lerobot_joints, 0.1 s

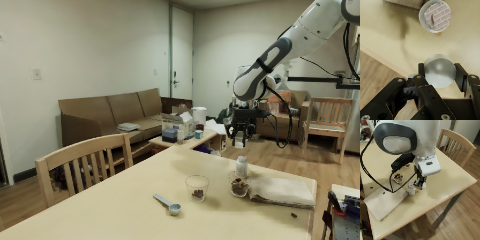R joints -3 12 -17 -128 7 140 32, 516 -182 125, 1 1 -100, 82 57 1, 44. Camera 226 758 471, 53 -81 -24, -84 -55 0
{"j1.pos": -3.0, "j2.pos": 11.7, "j3.pos": -16.8, "j4.pos": -127.8, "j5.pos": 6.6, "j6.pos": 139.5, "j7.pos": 31.9, "grip.pos": 50}

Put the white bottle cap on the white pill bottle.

{"j1.pos": -1.9, "j2.pos": 10.1, "j3.pos": -17.0, "j4.pos": -129.3, "j5.pos": 4.7, "j6.pos": 139.0, "j7.pos": 33.7, "grip.pos": 3}
